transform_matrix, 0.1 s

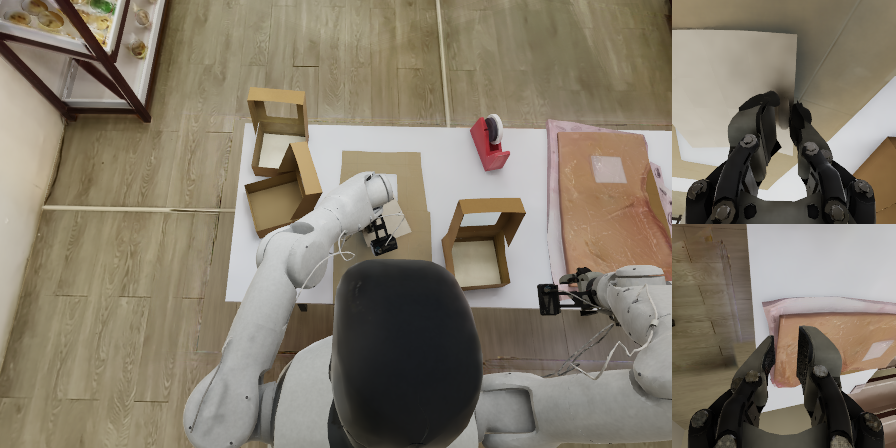R 262 -502 220, 24 2 -97, 97 8 25, 19. L 480 -19 37, 0 0 -100, -37 93 0, 8. Camera 56 58 1252, 33 0 -94, 0 -100 0
right matrix: -0.083 0.966 0.244 0.262 0.997 0.080 0.020 -0.502 0.000 0.245 -0.969 0.220; gripper: 0.019
left matrix: -0.928 -0.372 -0.003 0.480 -0.372 0.928 0.001 -0.019 0.003 0.002 -1.000 0.037; gripper: 0.008

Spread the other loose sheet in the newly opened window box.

right matrix: -0.083 0.966 0.243 0.262 0.997 0.081 0.021 -0.502 0.001 0.244 -0.970 0.220; gripper: 0.020
left matrix: -0.928 -0.373 0.004 0.489 -0.373 0.928 -0.002 -0.033 -0.003 -0.003 -1.000 0.087; gripper: 0.005
